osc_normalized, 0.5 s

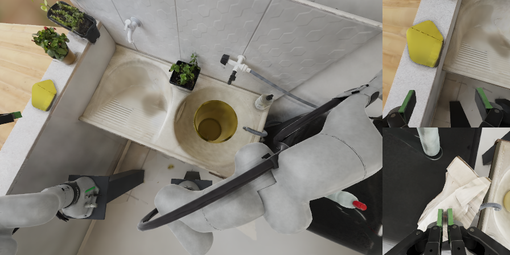R 292 -932 336, -34 4 -94, 9 100 1, 10. L 351 359 395, 48 0 -88, -1 -100 -1, 91. Camera 232 -336 929, 16 3 -99, 4 -100 -2

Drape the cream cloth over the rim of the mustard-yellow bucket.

[-0.011, 0.114, 0.034, -0.001, -0.001, 0.015, 1.00, 0.000, 0.000, 0.000, 0.000, 0.000, 0.000, -1.00]
